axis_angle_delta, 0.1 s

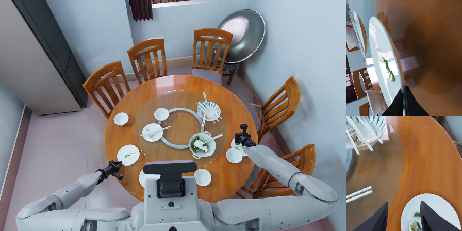R 574 -502 205, 78 -1 -62, -2 -100 -1, 39. L 463 352 48, 64 -57 -51, -38 35 -86, 3. Camera -82 3 1459, 56 -3 -83, -6 -100 0

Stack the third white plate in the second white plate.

right position: 0.0 0.0 0.0; rotation: 0.22 -0.25 0.94 0.1; gripper: 4.0
left position: -3.1 -2.2 2.7; rotation: -0.70 -0.56 -0.44 4.7; gripper: 0.0
